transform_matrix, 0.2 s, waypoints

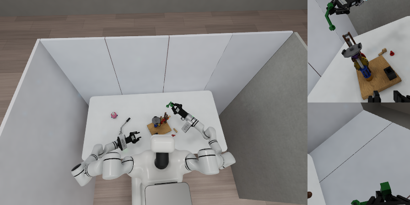R 438 -129 289, 71 71 3, 41 -45 80, 10. L 268 135 108, 46 -78 -43, -85 -26 -46, 32. Camera -120 43 1356, 48 -3 -88, -4 -100 1
right matrix: -0.579 0.410 0.705 0.438 0.547 -0.446 0.708 -0.129 0.605 0.796 0.034 0.289; gripper: 0.010
left matrix: -0.247 -0.851 0.463 0.268 -0.576 -0.255 -0.777 0.135 0.779 -0.458 -0.428 0.108; gripper: 0.032

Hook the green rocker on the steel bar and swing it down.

right matrix: -0.759 0.399 0.514 0.418 0.473 -0.203 0.857 -0.122 0.446 0.894 -0.035 0.287; gripper: 0.000
left matrix: -0.246 -0.852 0.463 0.268 -0.575 -0.256 -0.777 0.134 0.780 -0.457 -0.427 0.109
